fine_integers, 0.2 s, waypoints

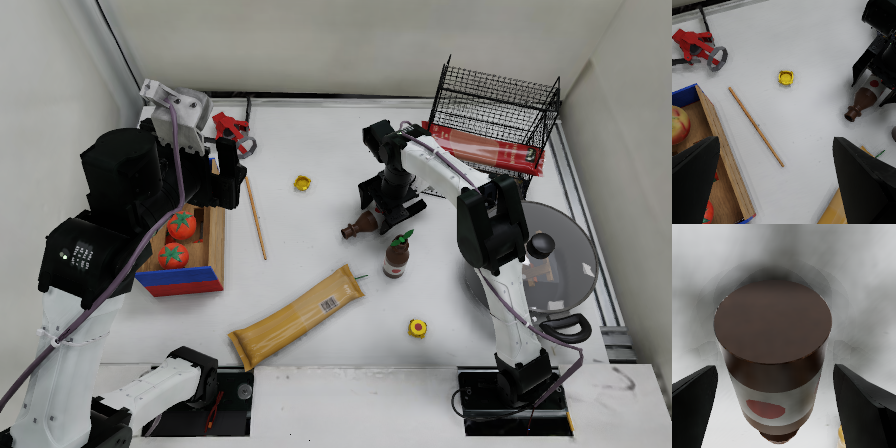R 384 -56 27, 0 2 -100, -86 -51 -1, 75. L 254 218 406, 89 -31 -34, -32 -95 1, 74. Camera -155 46 951, 49 -1 -87, 0 -100 1
38439,-5564,2731,-27166,15483,170,7469,25403,21813,40629,23961,-3934,16716,7448

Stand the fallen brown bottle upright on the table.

38439,-5564,9531,-27248,15404,155,7510,25443,21893,40576,23973,-3914,16725,7520
